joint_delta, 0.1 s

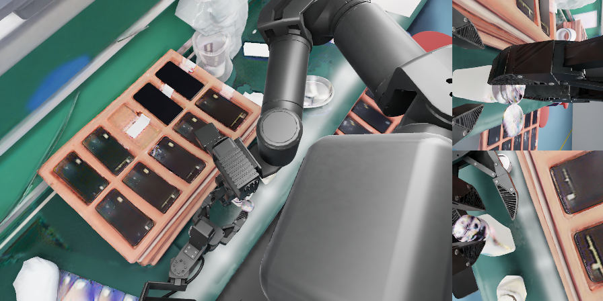R joints -80 -43 108 -150 -158 -46 -80, 209 -77 152, -4 2 -100, -44 -90 0, 42. L joints -15 48 -63 -114 19 4 -32, 214 -74 93, -7 -93 -35, -100 7 2, 75. Camera 163 56 844, 18 -30 -94, -86 -52 0

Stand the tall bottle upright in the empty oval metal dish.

R453397430426427524505487 L521592545344609686611501
